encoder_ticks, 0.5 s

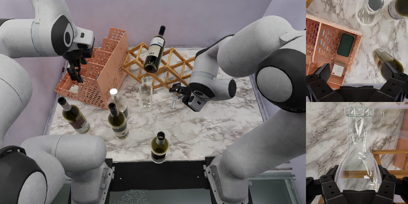R joints 24 0 4 -158 134 156 55, 364 -96 89, 40 54 -74, 24 72 65, 60. L joints 1 -41 1 -152 0 112 46, 334 310 315, 1 0 -100, -100 0 -1, 85. Camera -165 40 935, 50 -2 -87, -2 -100 1
2324,2047,2089,254,3577,3828,2670,60,2054,1586,2054,315,2051,3323,2570,85

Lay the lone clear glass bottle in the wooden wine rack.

2311,2090,2075,273,3564,3801,2648,20,2054,1586,2054,315,2051,3323,2570,85
